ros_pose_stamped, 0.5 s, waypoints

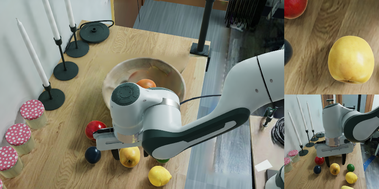R 567 73 132, -1 0 -100, -96 -28 1, 79. Camera 455 521 1087, 10 -59 -80, -99 -16 0
pose: {position: {x: 0.5674, y: 0.0726, z: 0.1323}, orientation: {x: 0.800, y: -0.600, z: -0.005, w: 0.003}}
gripper: {position: 0.0786}

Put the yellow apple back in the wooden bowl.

pose: {position: {x: 0.5716, y: 0.0763, z: 0.1212}, orientation: {x: 0.797, y: -0.604, z: -0.004, w: 0.002}}
gripper: {position: 0.0798}
